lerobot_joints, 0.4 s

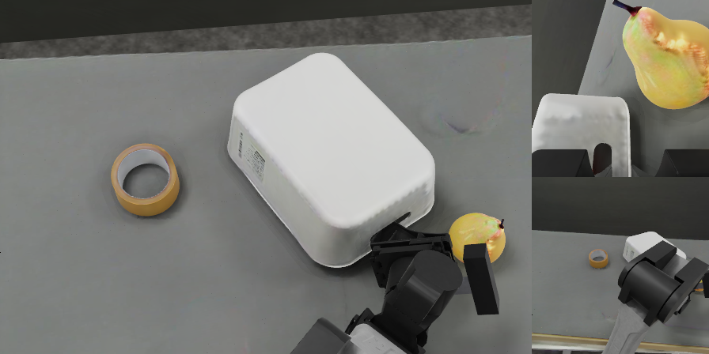R joints -67 113 46 40 -20 53, 262 -392 33, 63 -65 -42, -59 -5 -81, 17. Camera -12 -54 968, 41 -22 -89, -48 -88 0
{"j1.pos": -67.3, "j2.pos": 112.6, "j3.pos": 46.4, "j4.pos": 39.9, "j5.pos": -19.6, "j6.pos": 53.3, "grip.pos": 23}

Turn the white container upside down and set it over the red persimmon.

{"j1.pos": -67.5, "j2.pos": 112.6, "j3.pos": 46.6, "j4.pos": 38.4, "j5.pos": -20.3, "j6.pos": 52.7, "grip.pos": 0}
